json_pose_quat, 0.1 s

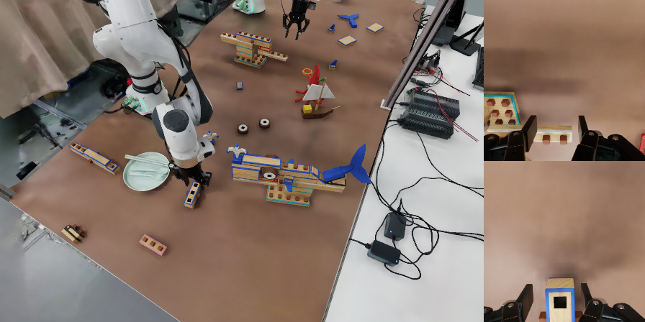R 440 -815 36, 0 0 -100, 97 23 0, 59. L 423 121 134, 0 -38 -92, 100 4 -2, 52. Camera 838 -1160 901, -28 50 -82, 88 48 -1
{"right": {"position": [0.440, -0.815, 0.036], "rotation": [0.002, -0.619, -0.785, 0.000], "gripper": 0.059}, "left": {"position": [0.423, 0.121, 0.134], "rotation": [0.135, 0.677, 0.710, -0.140], "gripper": 0.052}}

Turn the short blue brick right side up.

{"right": {"position": [0.446, -0.818, 0.031], "rotation": [0.002, -0.618, -0.786, 0.000]}, "left": {"rotation": [0.135, 0.677, 0.710, -0.139]}}
